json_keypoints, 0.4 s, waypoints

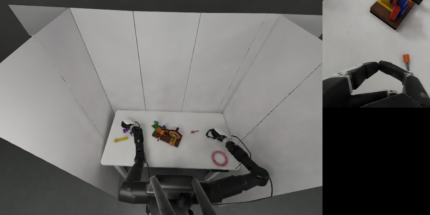R 448 -352 149, 3 66 -75, 97 17 19, 0, tips -4 143 170, -4 162 173, -9 119 109, -35 125 113, -59 129 105. L 577 385 21, -18 42 -89, 93 38 -1, 19, tips 7 129 179, 7 171 178, 12 121 112, 39 124 115, 64 129 106. Camera -107 55 1200, 64 -1 -77, 1 -100 1
{"right": {"points": [444.8, -431.1, 239.5, 438.6, -353.6, 147.5, 457.9, -350.3, 151.2], "thumb": [-4.0, 143.3, 170.1], "index": [-4.0, 161.7, 172.7], "middle": [-8.9, 118.8, 108.6], "ring": [-34.6, 125.1, 113.1], "little": [-58.7, 128.8, 105.4]}, "left": {"points": [599.1, 335.1, 127.3, 595.3, 392.8, 20.3, 559.4, 378.2, 20.8], "thumb": [7.1, 129.2, 179.0], "index": [7.3, 171.2, 177.5], "middle": [11.8, 121.4, 112.0], "ring": [38.9, 124.4, 115.2], "little": [64.0, 129.1, 105.8]}}

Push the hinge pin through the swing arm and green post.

{"right": {"points": [445.0, -431.6, 239.8, 438.8, -354.2, 147.8, 458.2, -350.8, 151.5], "thumb": [-4.3, 142.3, 170.6], "index": [-4.0, 161.5, 172.6], "middle": [-8.9, 118.8, 108.4], "ring": [-34.5, 125.1, 112.9]}, "left": {"points": [598.0, 367.2, 195.6, 604.2, 429.4, 92.6, 585.2, 423.8, 90.1], "thumb": [7.1, 129.0, 179.1]}}
